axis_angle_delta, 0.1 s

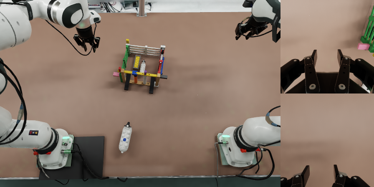R 497 -521 318, 0 1 -100, 2 -100 -1, 52. L 486 314 237, -18 6 -98, -14 -99 -3, 48. Camera -85 30 1055, 34 0 -94, -1 -100 0

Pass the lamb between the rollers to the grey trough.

right position: 0.0 0.0 0.0; rotation: -0.61 -0.26 0.75 0.1; gripper: 5.2
left position: -0.4 1.4 0.7; rotation: -0.79 0.01 -0.61 2.4; gripper: 4.8
